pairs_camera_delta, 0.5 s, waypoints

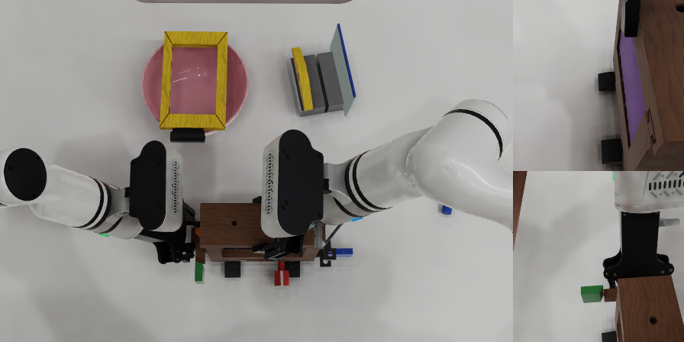R 10 64 826, -48 25 84, 0 -96 28, 52. L -83 89 933, 50 24 83, -1 96 -28, 24. Camera 950, 0 -27 -96

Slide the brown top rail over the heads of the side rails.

R: rotation rx=+0.6 ry=-0.2 rz=+0.6 grip=+10 | L: position x=+1 y=+0 z=+0 rotation rx=-0.2 ry=+0.1 rz=+0.0 grip=+11
